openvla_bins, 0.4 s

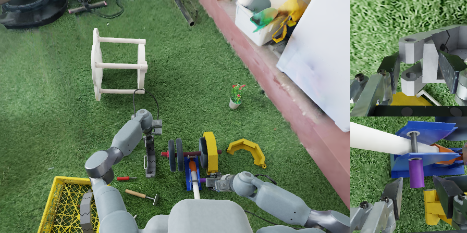R 172 346 1235, -41 20 89, -6 -98 19, 39. L -155 141 1447, 3 43 90, 8 90 -43, 42. Camera 1472, -1 -43 -90

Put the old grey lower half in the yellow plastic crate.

128 128 128 128 128 128 100 128 125 123 128 128 127 0
